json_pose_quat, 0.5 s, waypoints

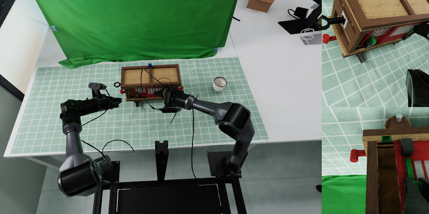R 360 -20 146, 66 0 -75, 1 100 0, 10. L 263 213 235, 51 -62 -60, -42 -79 45, 0. Camera -170 45 951, 48 -3 -88, -5 -100 1
{"right": {"position": [0.360, -0.020, 0.146], "rotation": [0.351, 0.004, 0.936, -0.001], "gripper": 0.010}, "left": {"position": [0.263, 0.213, 0.235], "rotation": [0.301, 0.885, -0.126, 0.332], "gripper": 0.000}}

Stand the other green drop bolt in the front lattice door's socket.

{"right": {"position": [0.359, -0.018, 0.139], "rotation": [0.351, 0.006, 0.936, -0.008], "gripper": 0.000}}
